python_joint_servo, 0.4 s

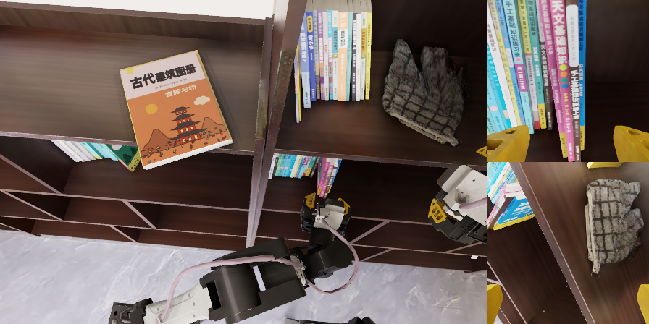R joints -42 68 89 -72 -41 -98, 265 -312 454, 79 18 -59, 60 -40 69, 94. L joints -66 136 61 61 -56 -16, 323 -176 146, 98 -17 -13, -16 -98 7, 59. Camera 58 18 904, 43 4 -90, 8 -100 0
right.servo_j([-0.729, 1.194, 1.549, -1.252, -0.712, -1.713])
right.gripper.move(0.094)
left.servo_j([-1.155, 2.371, 1.057, 1.071, -0.973, -0.279])
left.gripper.move(0.059)

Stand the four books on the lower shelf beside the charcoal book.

left.servo_j([-1.157, 2.367, 1.055, 1.075, -0.971, -0.281])
